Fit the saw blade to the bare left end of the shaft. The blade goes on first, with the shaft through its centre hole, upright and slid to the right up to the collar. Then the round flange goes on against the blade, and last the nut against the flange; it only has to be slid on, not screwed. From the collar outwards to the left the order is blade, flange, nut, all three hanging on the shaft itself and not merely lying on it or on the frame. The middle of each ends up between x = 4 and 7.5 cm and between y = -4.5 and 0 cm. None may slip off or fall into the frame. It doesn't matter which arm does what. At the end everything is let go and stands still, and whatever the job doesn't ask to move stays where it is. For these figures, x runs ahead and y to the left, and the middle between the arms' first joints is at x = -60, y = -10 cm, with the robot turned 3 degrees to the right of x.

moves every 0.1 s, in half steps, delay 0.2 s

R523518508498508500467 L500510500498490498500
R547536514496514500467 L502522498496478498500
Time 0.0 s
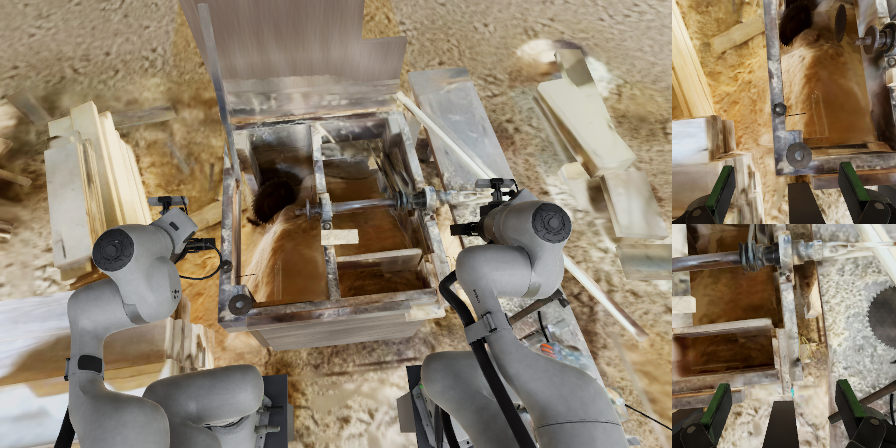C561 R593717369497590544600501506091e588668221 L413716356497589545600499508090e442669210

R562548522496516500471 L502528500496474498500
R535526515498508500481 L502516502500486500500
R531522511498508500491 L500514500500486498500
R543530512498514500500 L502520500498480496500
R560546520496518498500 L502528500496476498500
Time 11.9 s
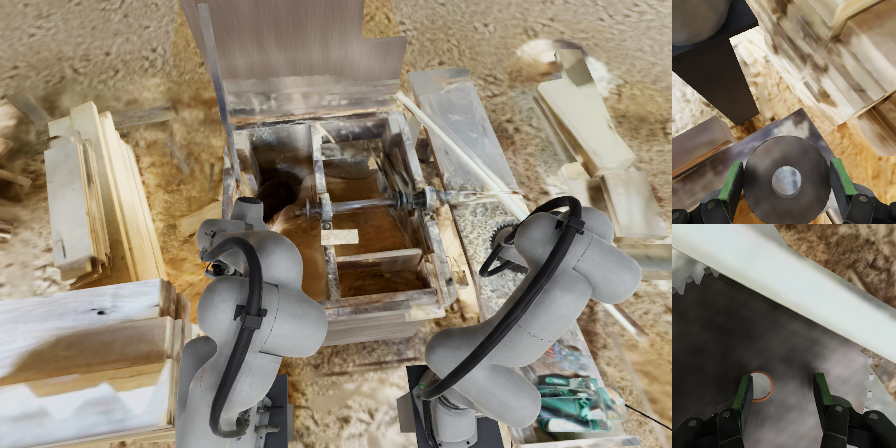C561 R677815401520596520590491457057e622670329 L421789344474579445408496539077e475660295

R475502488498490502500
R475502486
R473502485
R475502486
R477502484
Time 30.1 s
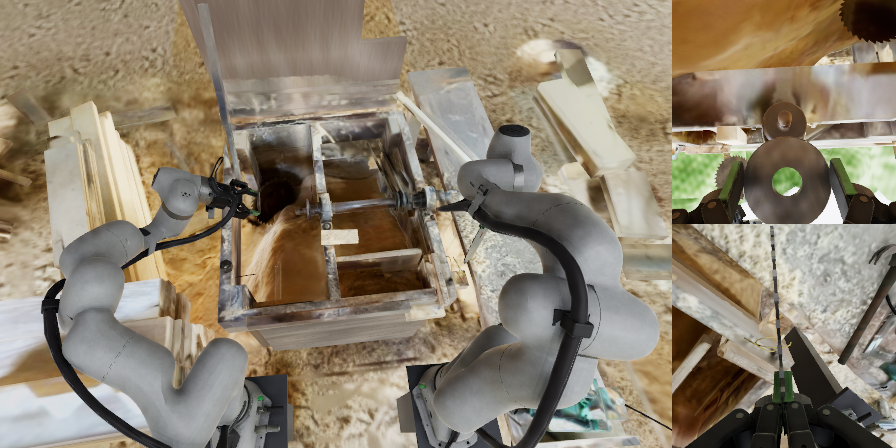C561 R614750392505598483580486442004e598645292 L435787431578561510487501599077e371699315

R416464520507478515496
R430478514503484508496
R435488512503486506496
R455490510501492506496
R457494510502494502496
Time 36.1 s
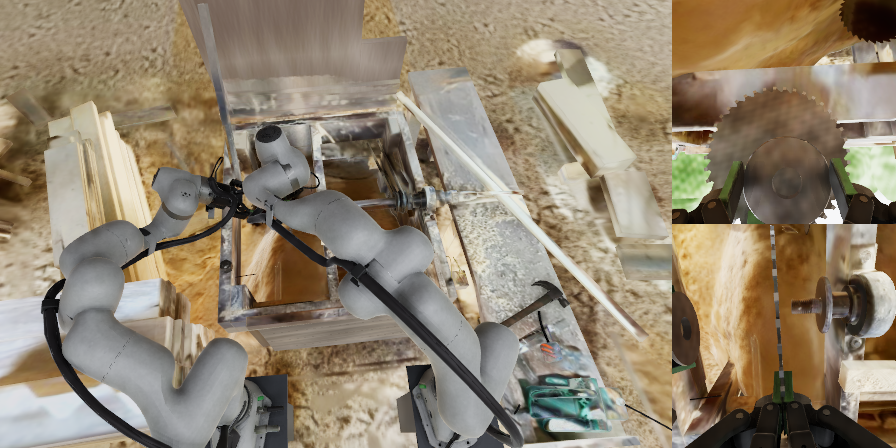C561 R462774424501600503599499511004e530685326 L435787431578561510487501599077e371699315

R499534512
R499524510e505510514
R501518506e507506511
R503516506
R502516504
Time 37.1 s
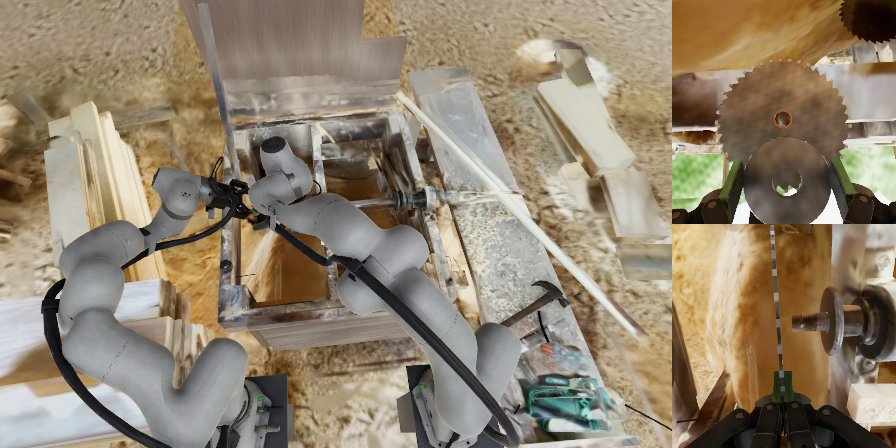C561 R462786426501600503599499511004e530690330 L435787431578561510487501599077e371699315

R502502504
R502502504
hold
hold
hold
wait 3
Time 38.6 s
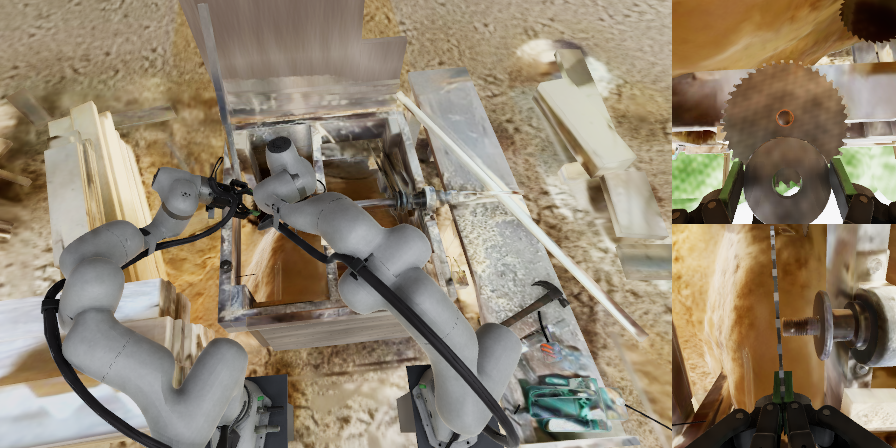C561 R466786427500600504599499512004e531688330 L435787431578561510487501599077e371699315

R516498501
R518498502
R520500502
R522500502
R522500500
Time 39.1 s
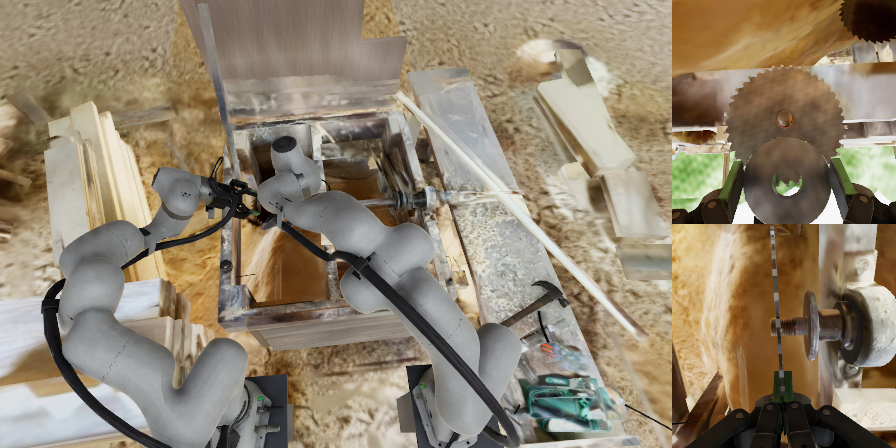C561 R470786428500600504599499512004e532686329 L435787431578561510487501599077e371699315

R520498500
R512498499
R510498501
R512500501
R516498501
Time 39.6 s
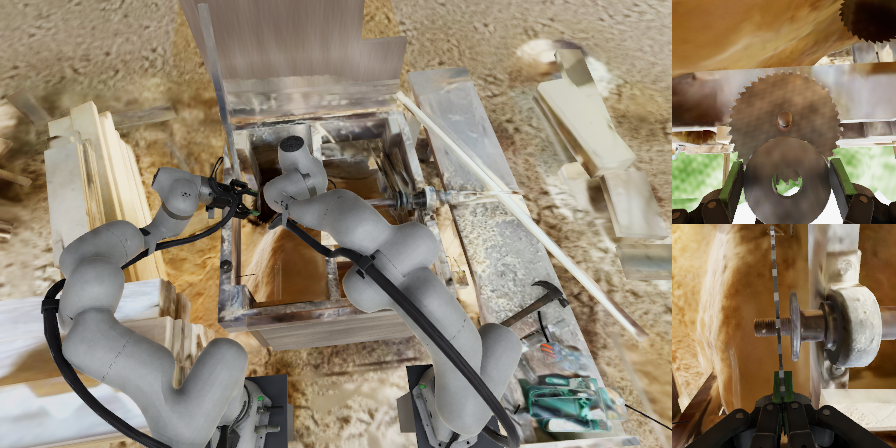C561 R474786428500600504599499512004e534683329 L435787431578561510487501599077e371699315

R510498501
R508498499
R508500499
R508500499
hold
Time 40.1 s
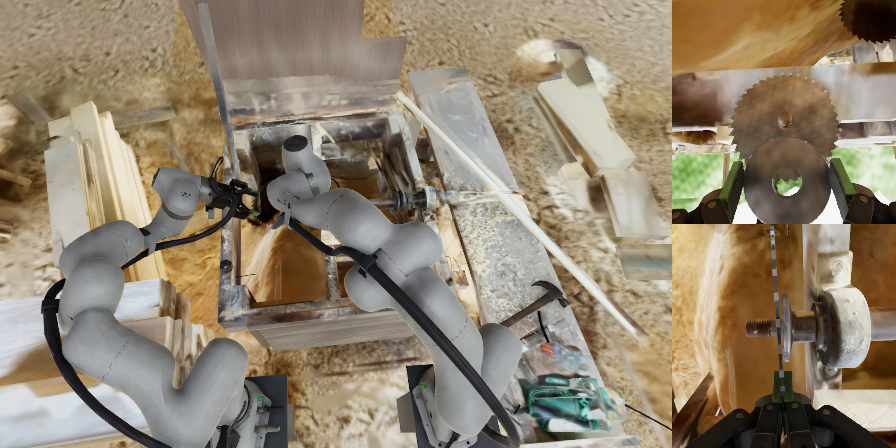C561 R477787429500600504599499512004e535682329 L435787431578561510487501599077e371699315

hold
hold
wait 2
R502498500500500500540 L526516502500502496490
R502498500500500500540 L550532507501502490490
R502482500500500500540 L565542512503500488490
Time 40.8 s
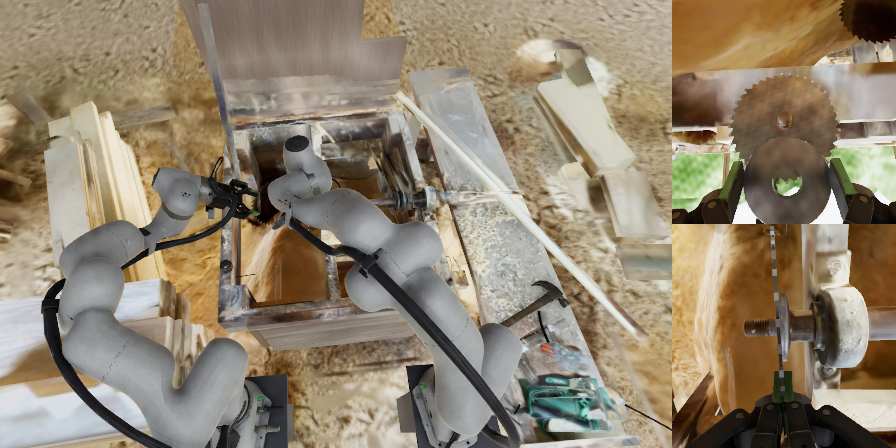C561 R477786429500600504599500512006e535681328 L437787430579561509488501599077e371701316

R498472496498500500534 L559542513503500488490
R496460496498500500524 L553534509501502490490
R496460496498500500515 L553536511501502490490
R490464495500500498506 L547538512501500494490
R482466496 L537534509500500496490e518520524
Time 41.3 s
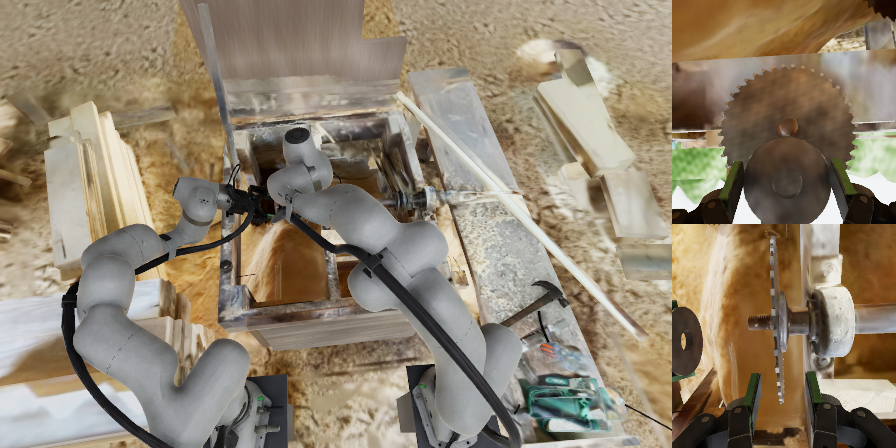C561 R477776429499600504599500512050e536679327 L453798432585552509489501599077e372710321

R482482496 L516518505
R484488497 L510512505
R484492499 L508514503
R478484496 L512518501
R482488496 L512516503
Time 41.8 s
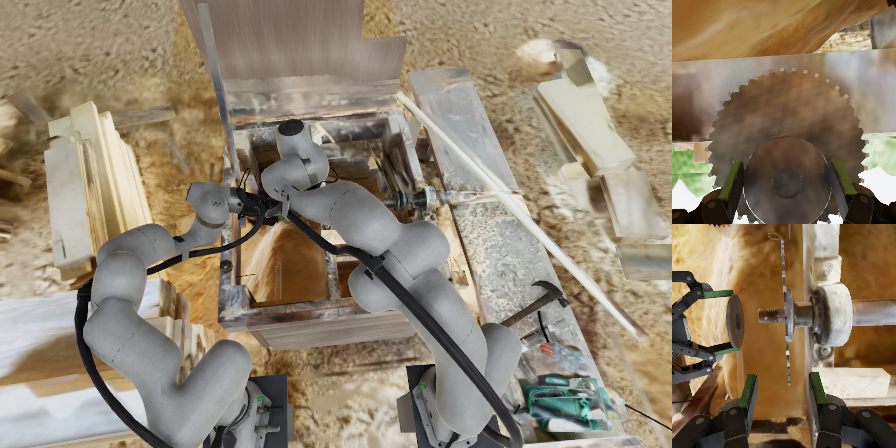C561 R473769428500600504599500512050e537677326 L459803433586550509489501599077e375715325

R490502499 L504508504
R496508500 L504508504
R496510500 L506512503
R496508500 L512516501
R496508500 L510516503
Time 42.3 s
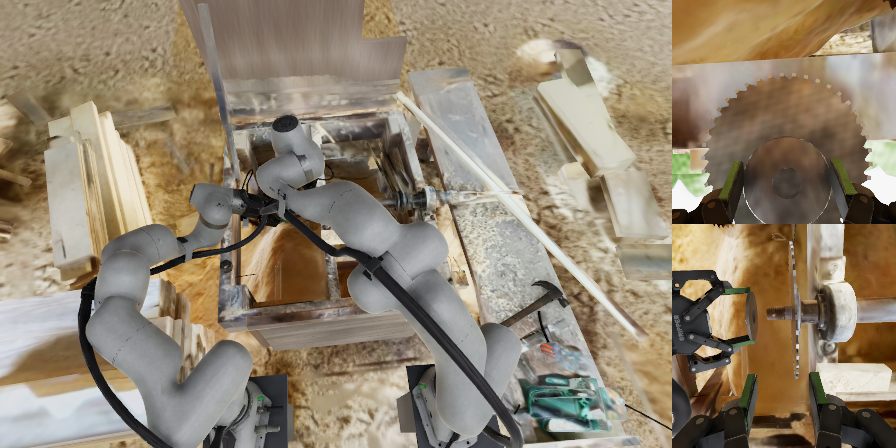C561 R471766428500600504599500512050e536678326 L461805434586550509489501599077e376717327

R496508500 L508514503
R496508500 L504510502
R498506500 L502506502
R498504498
R498504498
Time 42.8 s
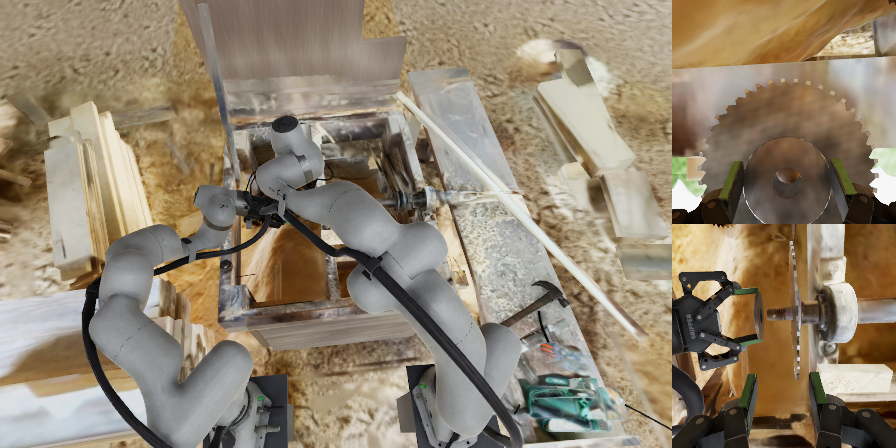C561 R471767428500600504599499512050e536678327 L463808434586550509489501599077e377718328

R498504498
R498504498
R498504498
R498504500
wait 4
L506502501
L512504501
L516504501
L516502501
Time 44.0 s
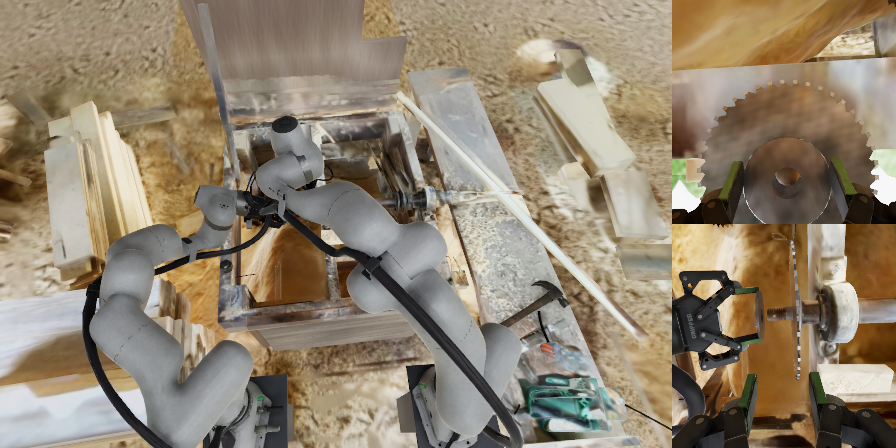C561 R471767428500600504599499512050e536679327 L464808434586551509490501599077e377718328

L516500501
L518498502
L522498504
L524498504
L522498504
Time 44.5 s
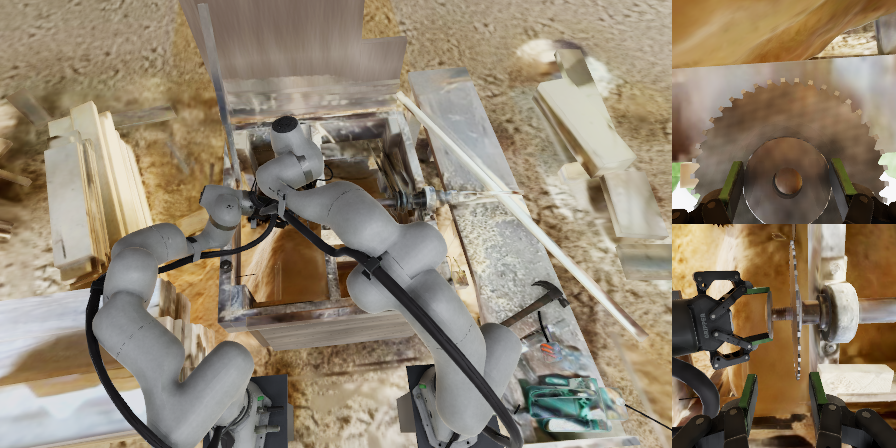C561 R471767428500600504599499512050e536679327 L468809434586551509490501599077e379718330

L520498504
L512498503
L512498501
L512498501
L516498503
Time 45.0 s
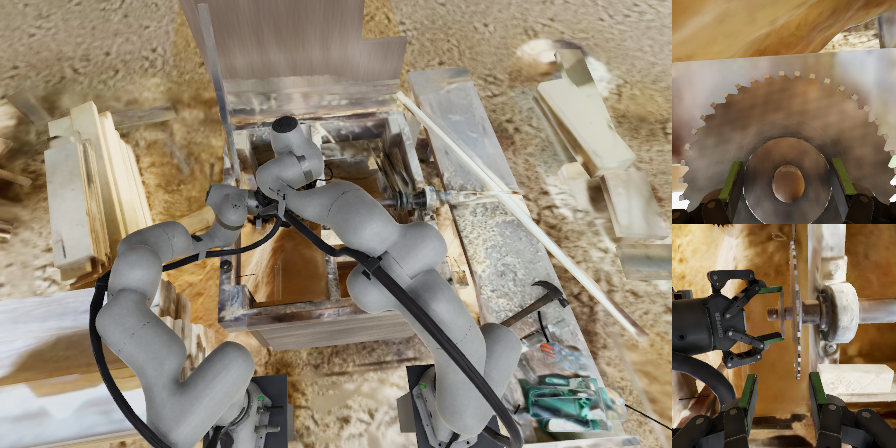C561 R471767428500600504599499512050e536679327 L472809435586551509490501599077e381719331

L516498503
L516498503
L508498503
L504498502
hold
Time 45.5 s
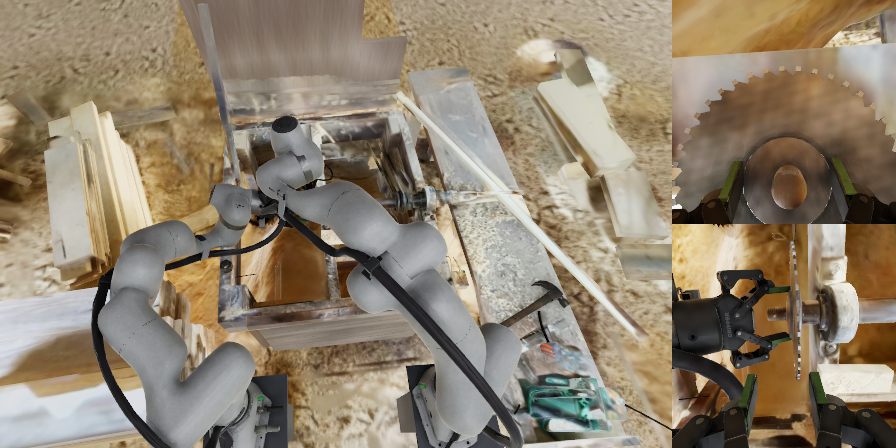C561 R471767428500600504599499512050e536679327 L476809435586551509490501599077e382719332

hold
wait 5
L500500500500500500514
L500500500500500500513
L500500500500500500513
L500502498500500500508
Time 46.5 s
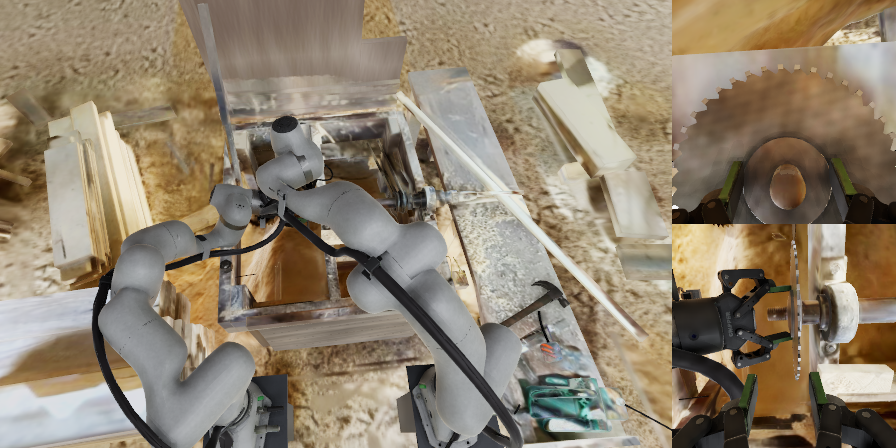C561 R471767428500600504599499512050e536679327 L476808436586550509489501599082e382719332

L498504498
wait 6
L480492496
L458482494
L441462489499500510500
L439450484498500518500
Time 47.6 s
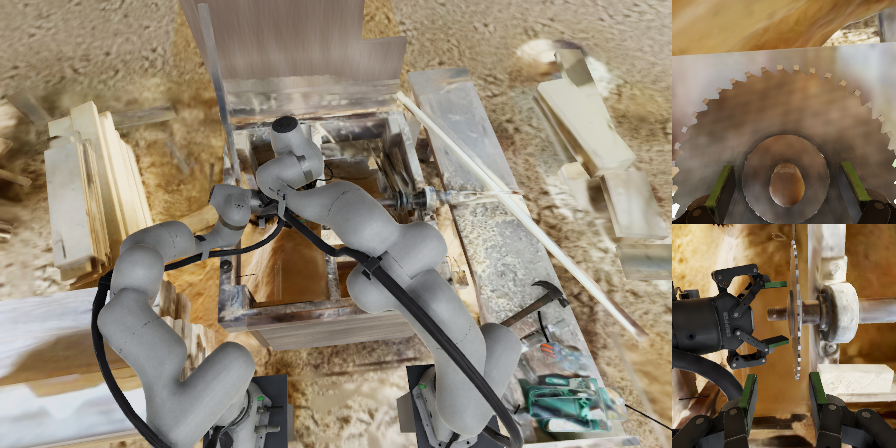C561 R471767428500600504599499512050e536679327 L472807435586551509489501599090e381715331

L446436479495498530500
L444430479495498534500
L439440468495496536500
L437452460493494535500e540378459
L444472451493494533500e544394460
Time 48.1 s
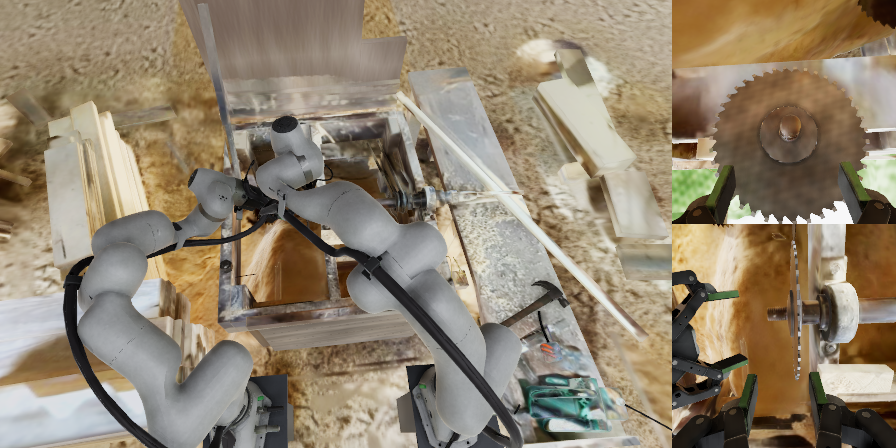C561 R471767428500600504599499512050e536679327 L455791431570571509487500599090e382693323

L450478453495494530500
L467488465496494520500
L459494460496494520500
L456494456494494526500
L460490456496494526500
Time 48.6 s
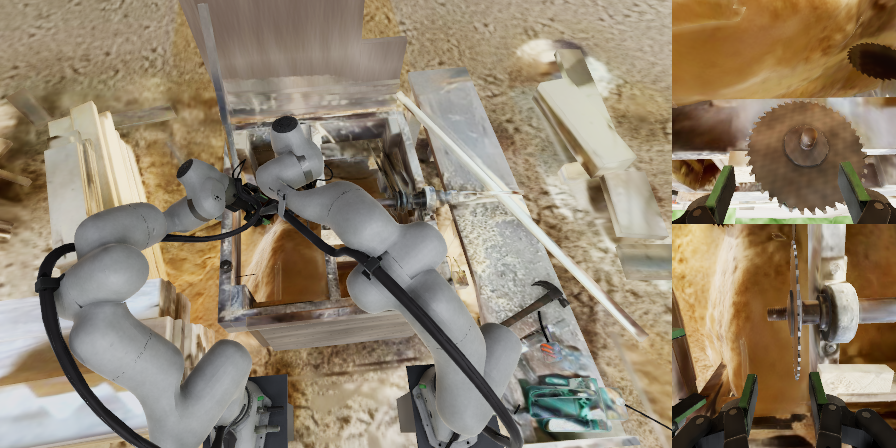C561 R471767428500600504599499512050e536679327 L443786420551586508482502598090e392670313

L464488459496494524500
L456494454494492524500
L456496458496494522500
L462492458496494524500e563458472
L460494454493492528500e569462474
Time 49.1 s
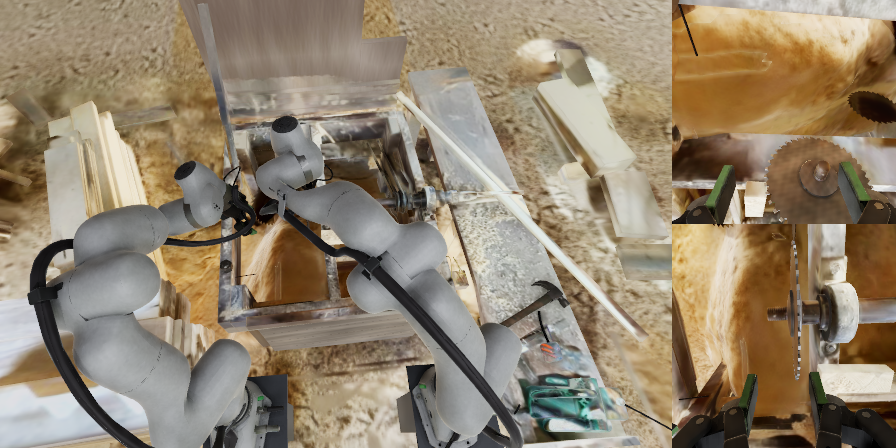C561 R471767428500600504599499512050e536679327 L431784408530595505476502597090e403658305

L469494465494494522500
L471496465494494524500
L460504458491492527500
L454504450489492535500
L464500455489492535500
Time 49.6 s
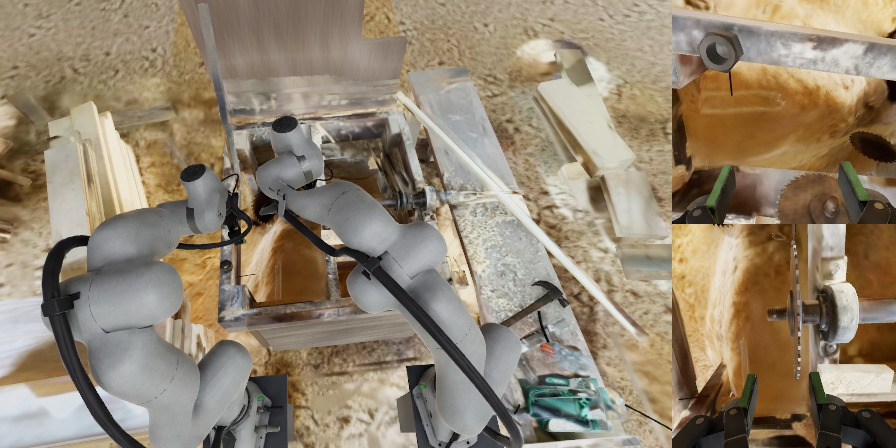C561 R471767428500600504599499512050e536679327 L421783397507600500470502595090e415651300

L469508463489492535500
L467512465489492535500
L475514470487492533500
L478514472487492533500
L482518476487490533500
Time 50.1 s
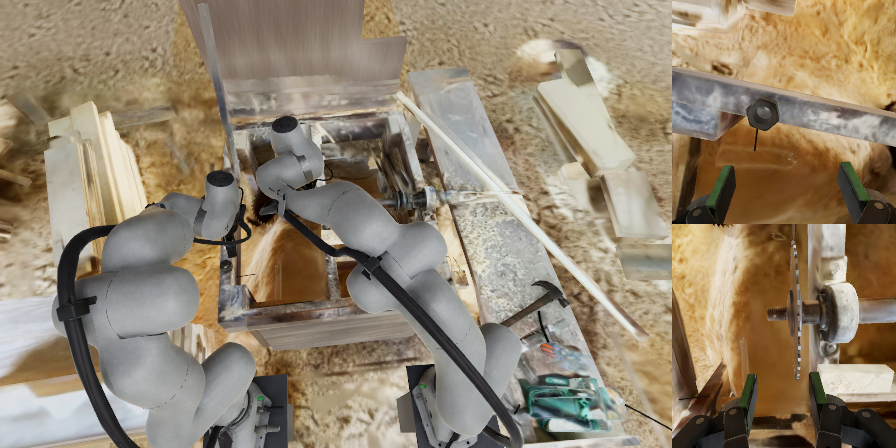C561 R471767428500600504599499512050e536679327 L413785385476596488462503593090e421650299

L484518478487490533500
L493510491492496519500
L491510493495496516500
L485508487492494519500
L491512487490496521500
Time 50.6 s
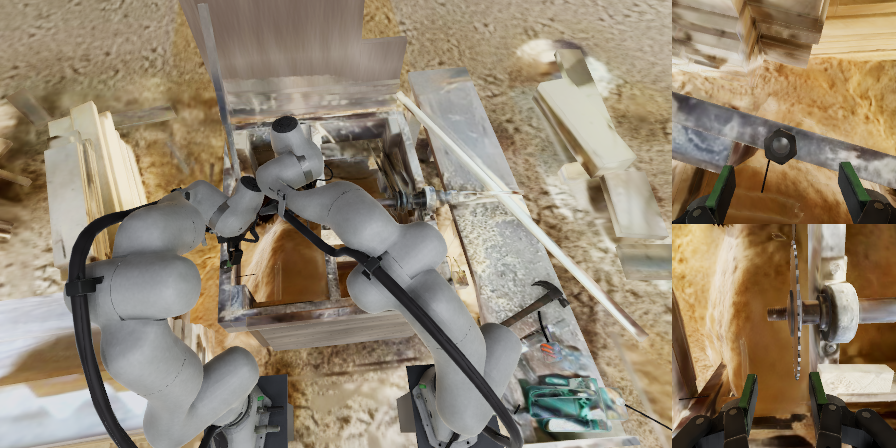C561 R471767428500600504599499512050e536679327 L409788380456587477456502590090e420653306

L502508500495498512500
L492504497497498508500e511506513
L489504493497496512500e513506513
L497508490495496514500
L499508494495496514500
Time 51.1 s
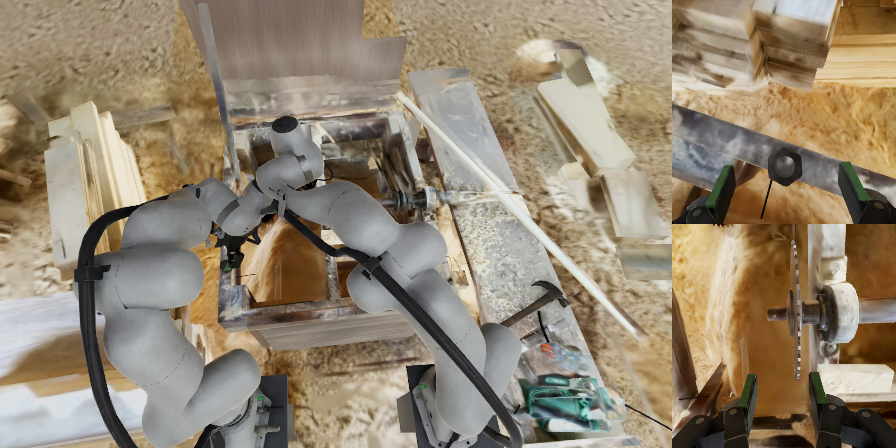C561 R471767428500600504599499512050e536679327 L407790377447579470453502588090e420656312

L491508493495496514500
L494504497497498508500
L504500502
L500496504
hold
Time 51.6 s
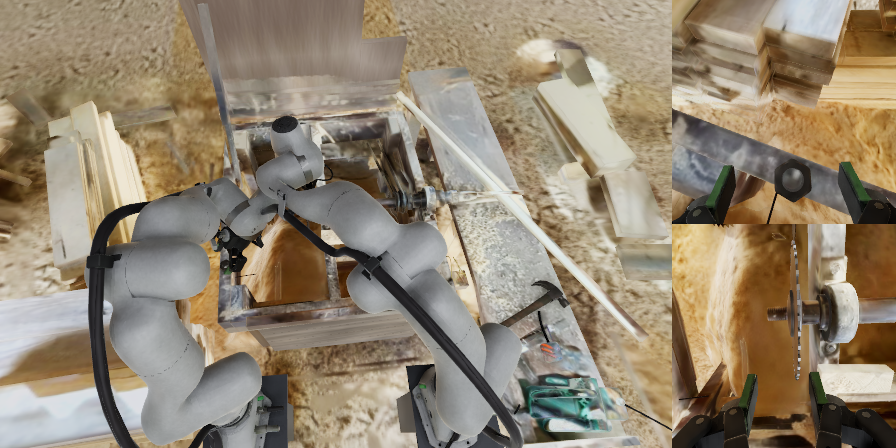C561 R471767428500600504599499512050e536679327 L406792375441573466451501587090e421659316

hold
hold
hold
L502520502500500500471
L502536504500500500471
L499536506500500500474
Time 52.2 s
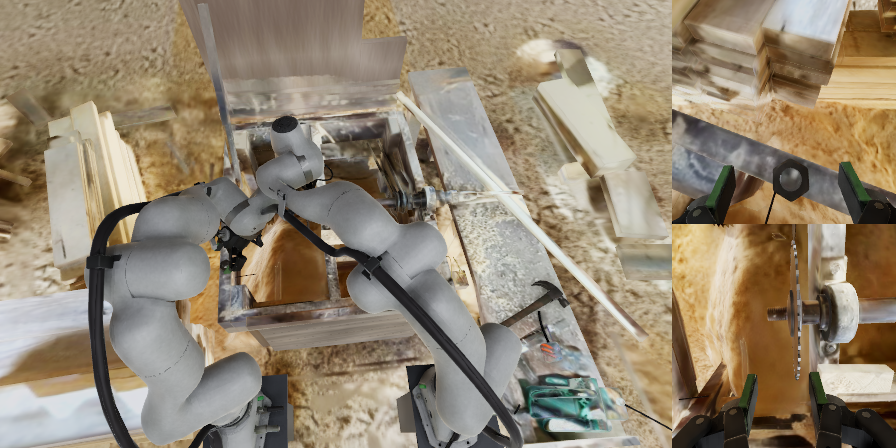C561 R471767428500600504599499512050e536679327 L406792375441573466451501587087e420659316

L497526508500500500485
L497516508502500502495e515506511
L500520504e519506512
L502520502
L500514504
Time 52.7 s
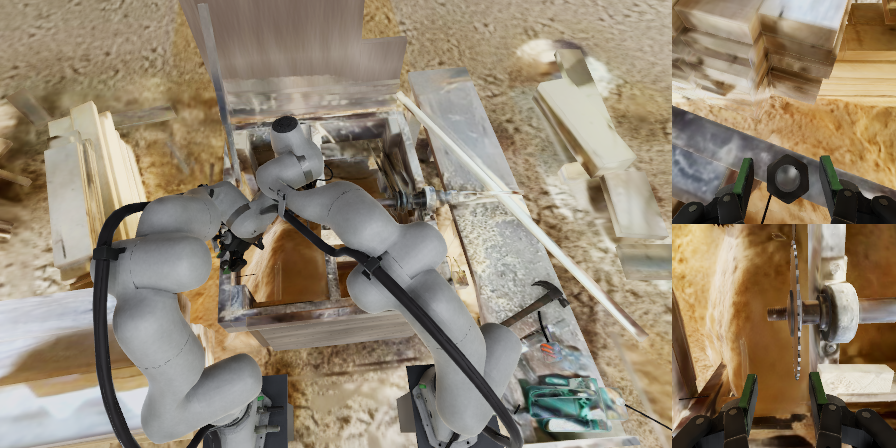C561 R471767428500600504599499512050e536679327 L406800376441573466451501587062e420663321

L494510503
L498512502
L500512502e515504507
L500514502e519504508
L502508502
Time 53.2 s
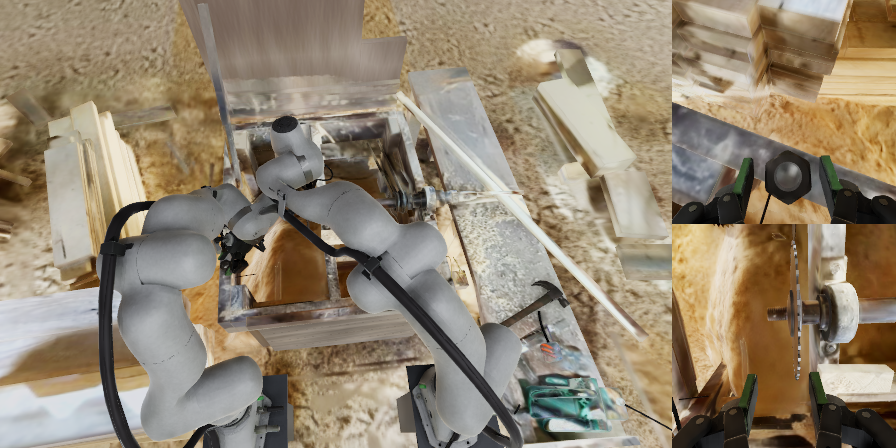C561 R471767428500600504599499512050e536679327 L406803376441573466450501587062e421664323

hold
hold
hold
hold
hold
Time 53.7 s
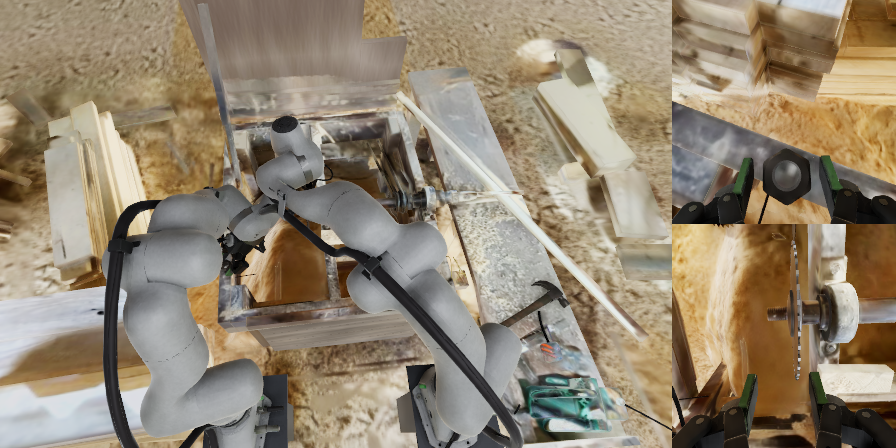C561 R471767428500600504599499512050e536679327 L406804376441573466450500587062e423664323

L500500500500500500460
L500500500500500500460
L500500500500500500460
L500500500500500500460
L500500500500500500461
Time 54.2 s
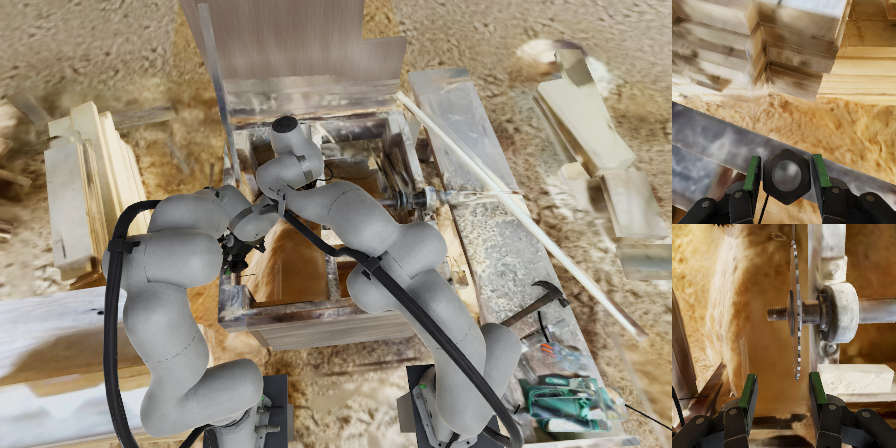C561 R471767428500600504599499512050e536679327 L406804376441573466450500587039e423664323

L500500500500500500461
L500500500500500500461
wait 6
L500484500
L500466500
L503446508507500489490
L507442513512500479490
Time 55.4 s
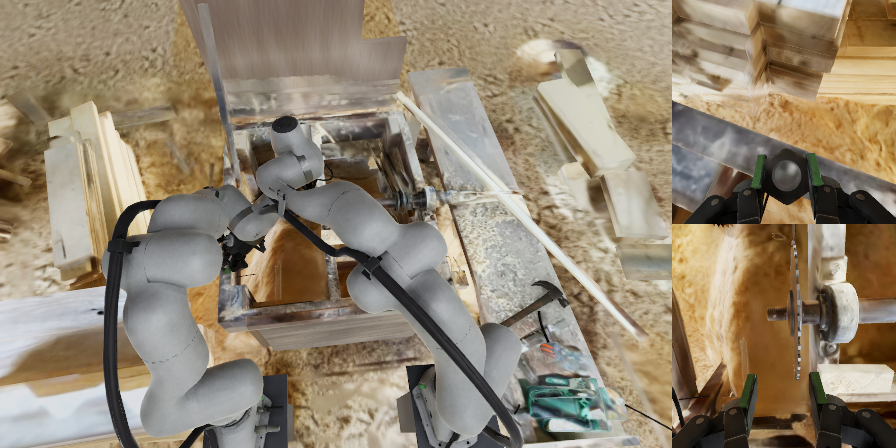C561 R471767428500600504599499512050e536679327 L406801377441573466450500587039e423662320

L505446514515500473490
L507452513515500473490e514458433
L509474507510500483490e516476461
L504490498
L504506496
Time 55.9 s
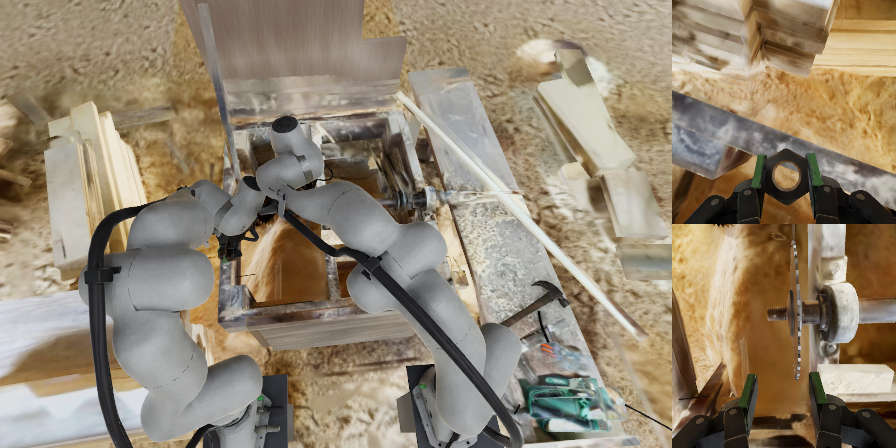C561 R471767428500600504599499512050e536679327 L408788381457587475450500587039e424654309

hold
L494494501
L496494502
L496496500
hold
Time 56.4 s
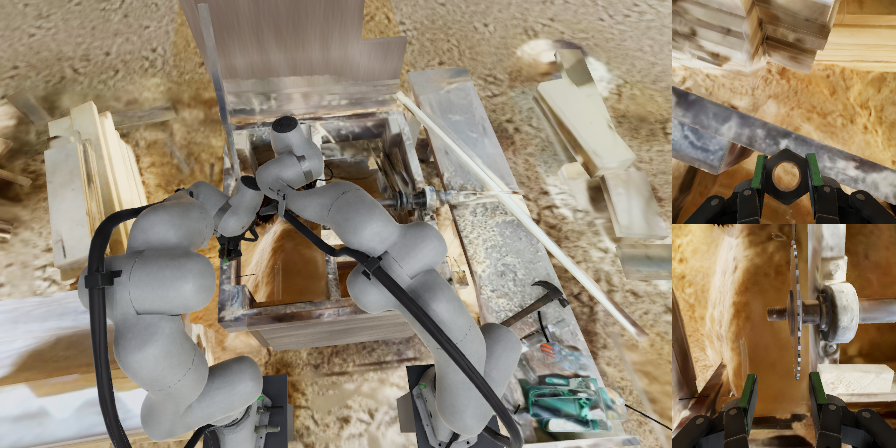C561 R471767428500600504599499512050e536679327 L409789381457587475450501587039e425653308

hold
hold
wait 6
L516500522505506486490
L532500543509510473490
L537498552511510465490
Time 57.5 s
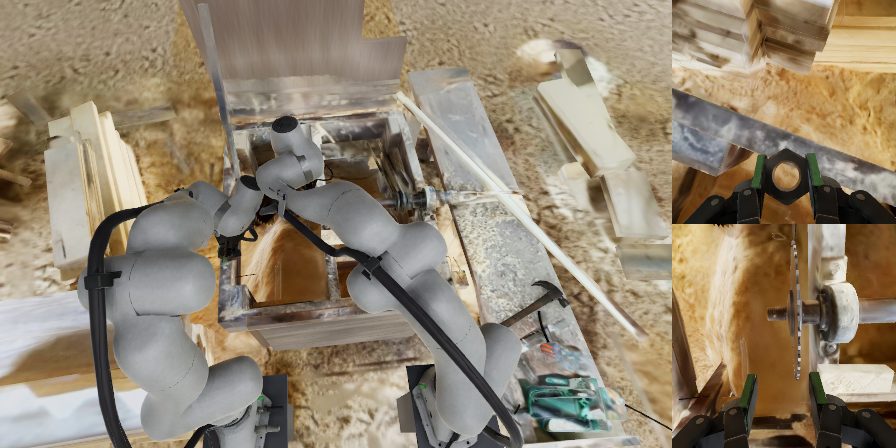C561 R471767428500600504599499512050e536679327 L410789382459588477452501588039e425653307

L536498549511510467490
L542500550511512465490
L542500548509512465490
L539500552509510465490
L539498552511510465490
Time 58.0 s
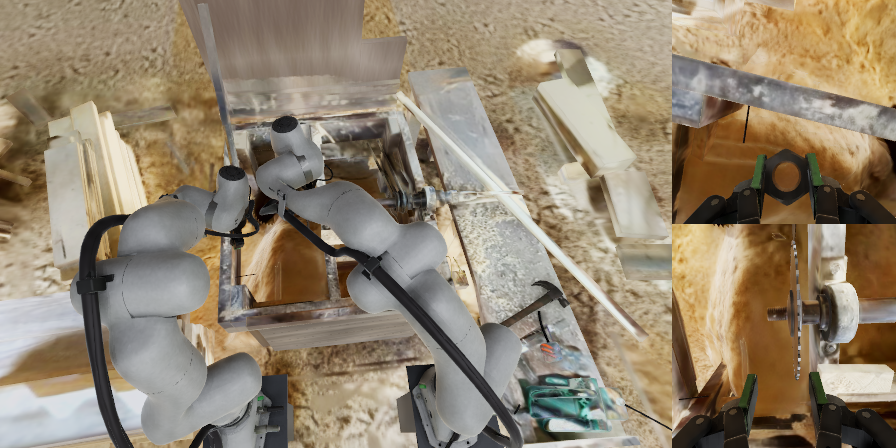C561 R471767428500600504599499512050e536679327 L420788395486599490463505593039e422653307

L541498552511510465490
L539498552511510465490
L539500554511512465490
L541500554511512465490
L541500552511510465490
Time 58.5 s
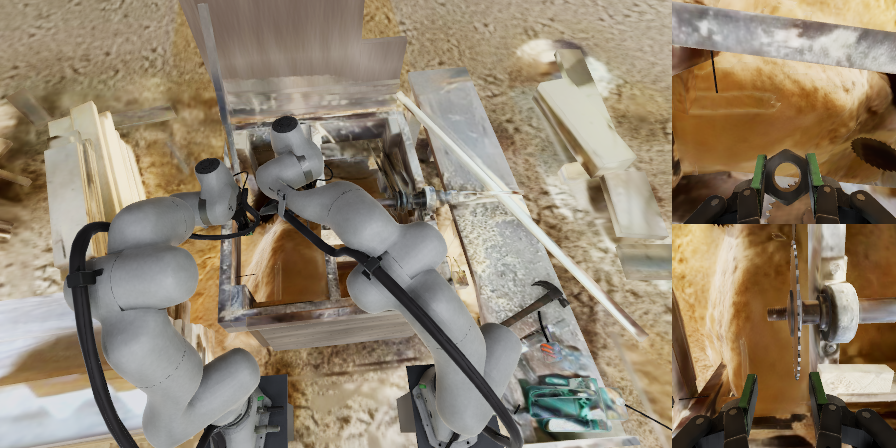C561 R471767428500600504599499512050e536679327 L430788409516599499475505597039e414657311

L543502552511508465490
L544510550509508465490e457544534
L546514550509508463490e454552538
L550522551509508463490
L548528549509506465490
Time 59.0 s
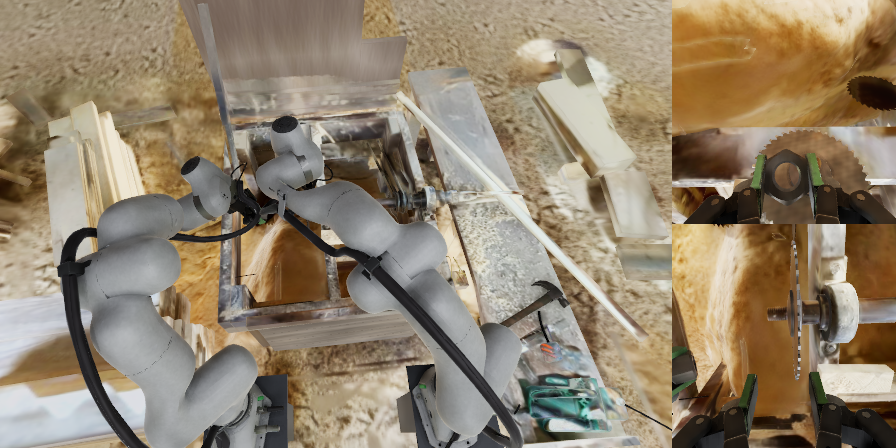C561 R471767428500600504599499512050e536679327 L441790421546589505485502599039e403667318

L527520531504502478490
L526524524504500480490
L534526523504502480490
L534534523502500478490
L524534522502498482490
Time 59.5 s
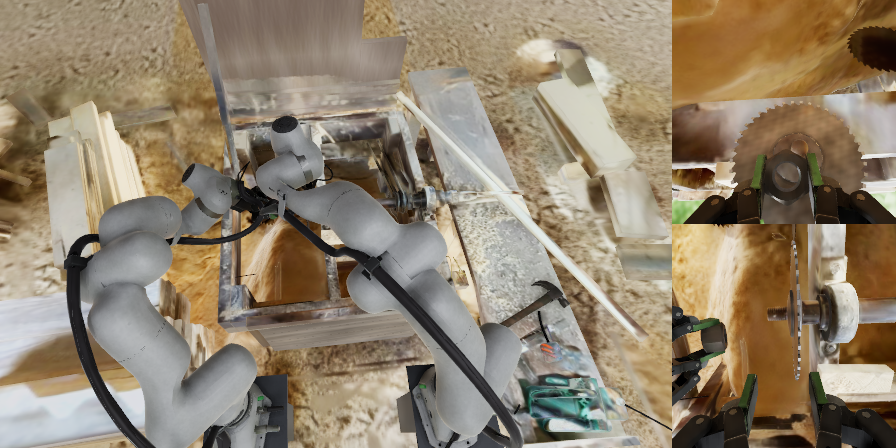C561 R471767428500600504599499512050e536679327 L450797428565576507489500599039e394681326

L518516520503500486490
L523512516503500488490
L517516514501498490490
L513512513501498492490
L509504511501500494490
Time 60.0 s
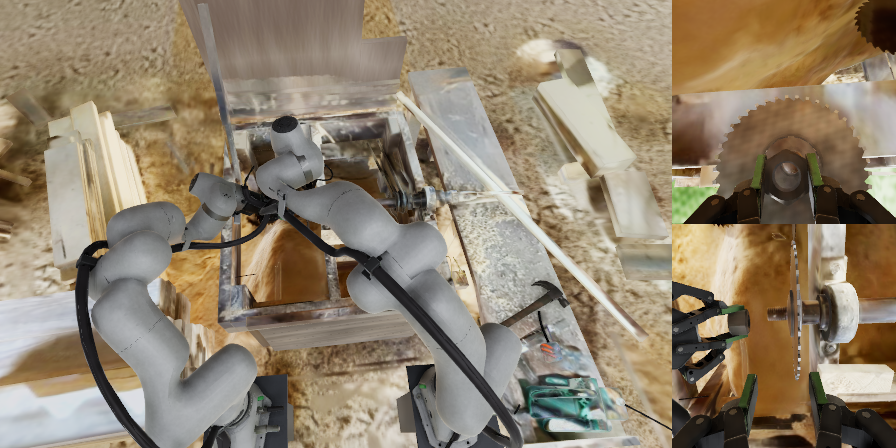C561 R471767428500600504599499512050e536679327 L456805432573568508489500599039e391692331

L509502509
L510504505
L512506505
L511508507
L509506507
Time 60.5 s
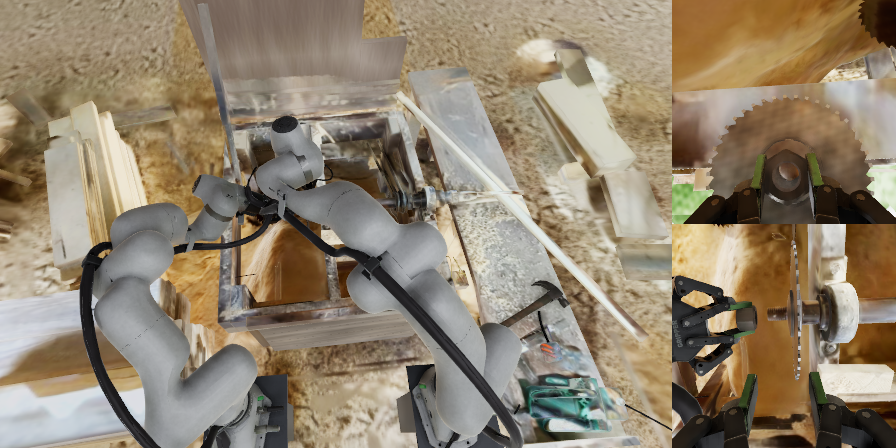C561 R471767428500600504599499512050e536679327 L458807433574566507490501599039e390696332

L503502506
L499500506
L500498504
L500500502
L500498502
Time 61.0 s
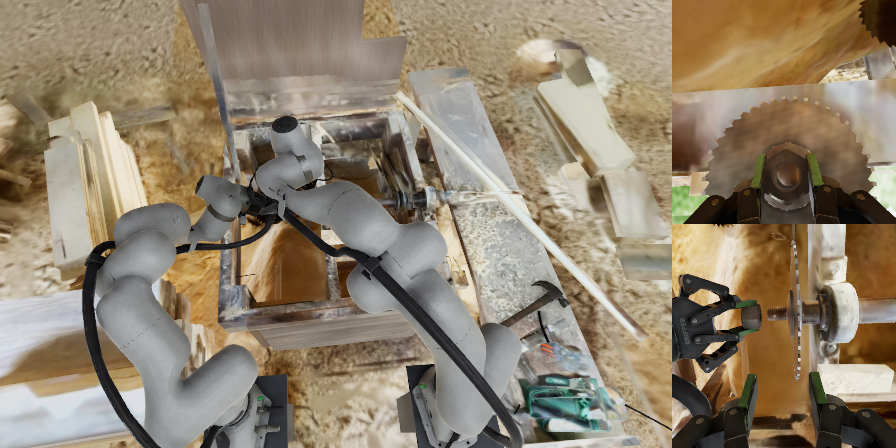C561 R471767428500600504599499512050e536679327 L459808433574566508490500599039e391696333

L500498504
L502498504
L508498505
L516498505
L520498506
L516498505
L514498505
L514498505
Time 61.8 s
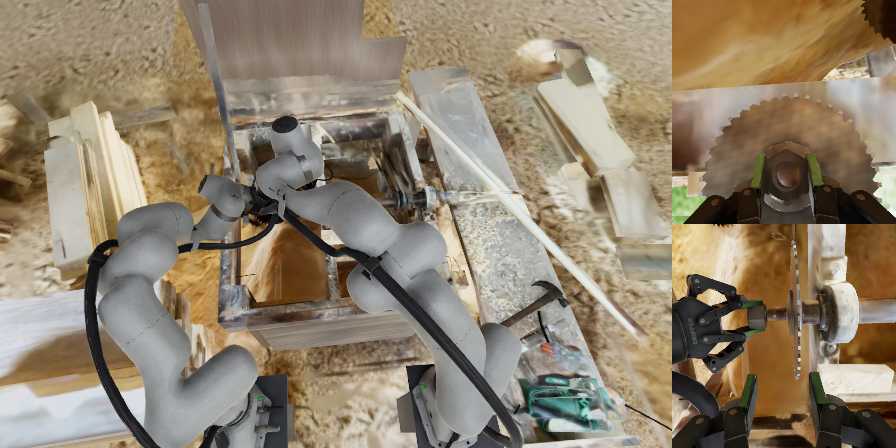C561 R471767428500600504599499512050e536679327 L462808433574567507490500599038e392697334

L520498506
L526496506
L533496507
L540496506
L540496506
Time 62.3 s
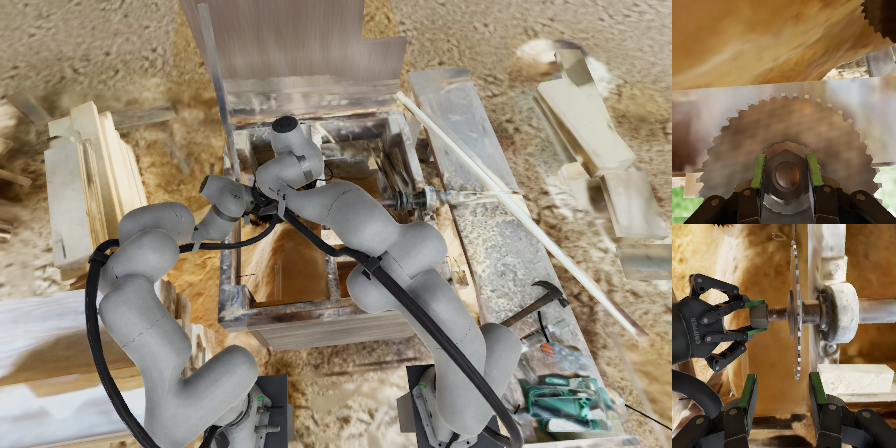C561 R471767428500600504599499512050e536679327 L463808434574567508489500599039e393697334

L546496506
L552496507
L554494507
L557494509501500494490
L500500500500500500490
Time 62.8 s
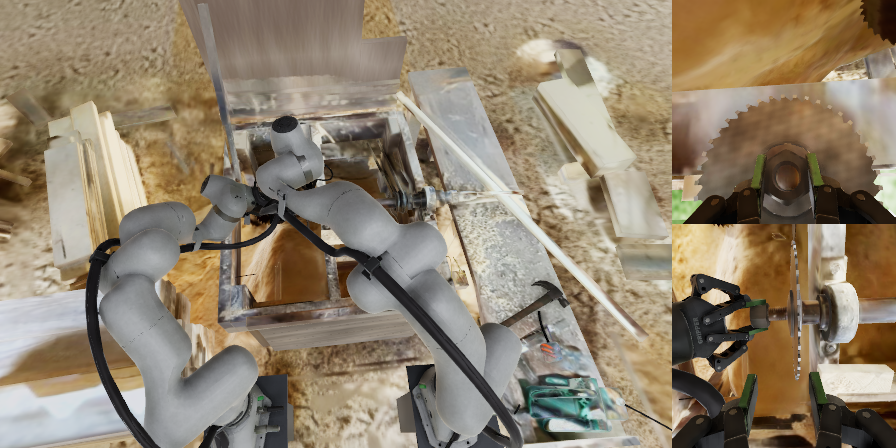C561 R471767428500600504599499512050e536679327 L463809434573568508489500599039e393696334

L500500500
L504494502
L494500503
L492498501
hold
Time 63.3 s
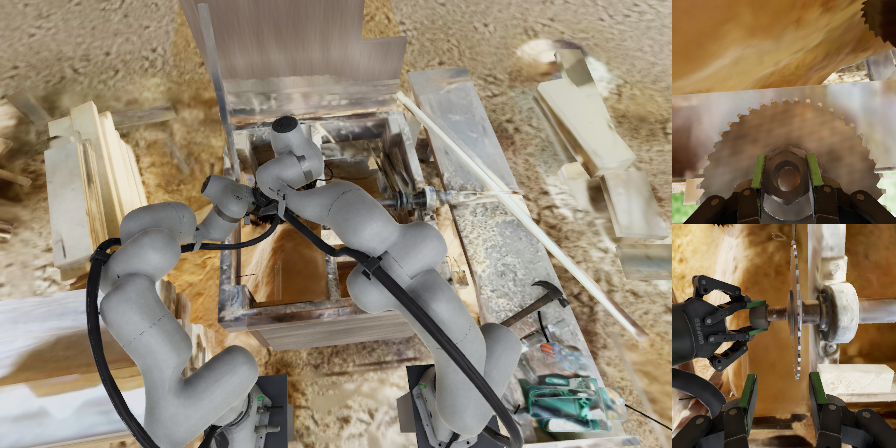C561 R471767428500600504599499512050e536679327 L462809433573568508490500599039e393696334

L504496502
hold
hold
hold
hold
hold
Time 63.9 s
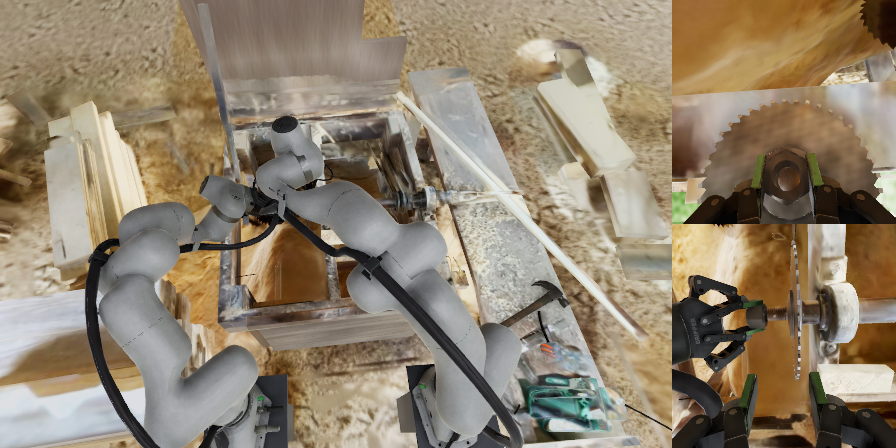C561 R471767428500600504599499512050e536679327 L462809433573568508489500599039e392696334

hold
L496498502
L492494503500500496490
L488492501501500494490
L486492499501500494490
L492496499
hold
L504500500
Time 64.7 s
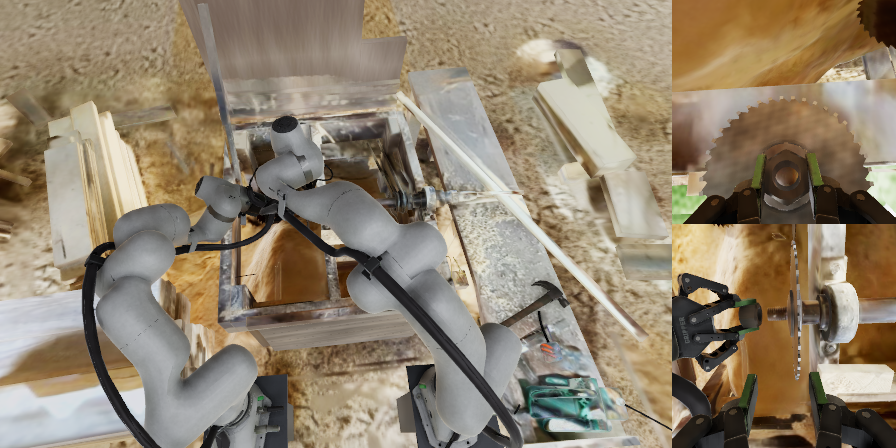C561 R471767428500600504599499512050e536679327 L459807434575565509488500599039e390697333

hold
hold
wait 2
L508502499
L514502499
L518500500
